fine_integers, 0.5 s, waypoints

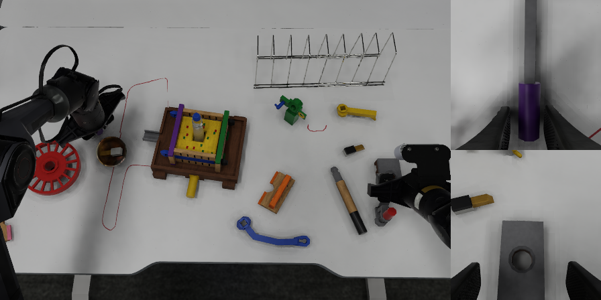R 299 -341 61, 60 0 -80, 1 -100 1, 69. L 423 287 15, 16 14 -98, 70 -71 2, 26. Camera -7 -10 853, 42 1 -91, 2 -100 -1
29949,-34053,6071,29757,240,9900,6913,42326,28747,1489,-28299,-11652,-3105,2650

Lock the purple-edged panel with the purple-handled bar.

29952,-34057,6074,29754,244,9900,7030,42183,28560,3746,-28339,-11622,-3223,0
